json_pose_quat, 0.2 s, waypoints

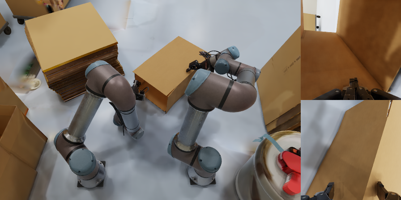R 576 -295 178, 17 62 -76, 20 74 64, 76. L 579 48 83, 88 -28 -39, -37 12 -92, 1. Camera -335 -2 1211, 57 -2 -82, -2 -100 1
{"right": {"position": [0.576, -0.295, 0.178], "rotation": [0.048, 0.126, 0.931, 0.340], "gripper": 0.076}, "left": {"position": [0.579, 0.048, 0.083], "rotation": [0.327, -0.493, 0.672, -0.445], "gripper": 0.001}}

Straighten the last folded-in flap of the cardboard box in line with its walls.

{"right": {"rotation": [0.046, 0.124, 0.932, 0.338], "gripper": 0.077}, "left": {"position": [0.581, 0.053, 0.083], "rotation": [0.327, -0.490, 0.674, -0.446], "gripper": 0.000}}
